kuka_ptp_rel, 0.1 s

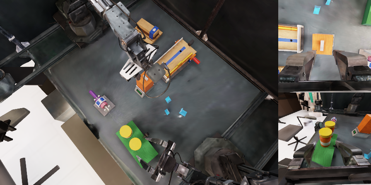R joints 64 6 75 47 -67 -6, -192 -209 91, -31 90 -30, 95 32 -1, 68. L joints -2 15 -6 4 70 -8, -2 4 172, 5 -20 -98, -100 -8 -4, 36. Camera -187 -190 793, 19 22 -96, 74 -67 -1

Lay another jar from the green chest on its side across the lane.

R: PTP_REL {A1 -1.44, A2 1.19, A3 -0.85, A4 -1.58, A5 -0.12, A6 0.43}
R: GRIP(68.5)
L: PTP_REL {A1 -6.27, A2 -3.32, A3 5.66, A4 6.28, A5 -3.00, A6 -9.59}
L: GRIP(36.0)
